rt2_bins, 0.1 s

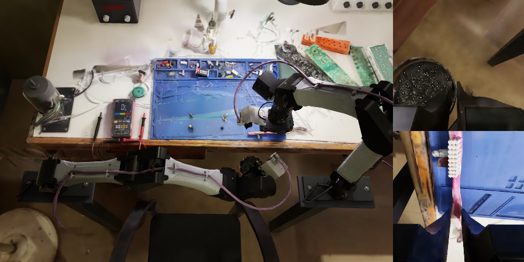R 185 -267 20, -7 5 -100, 100 5 -7, 14. L 61 -215 -84, 54 -60 -59, -79 -61 -9, 6. Camera -251 6 1006, 40 0 -92, 2 -100 1

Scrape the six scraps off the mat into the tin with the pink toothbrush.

0 128 128 128 128 128 128 255 128 128 127 129 128 128 255
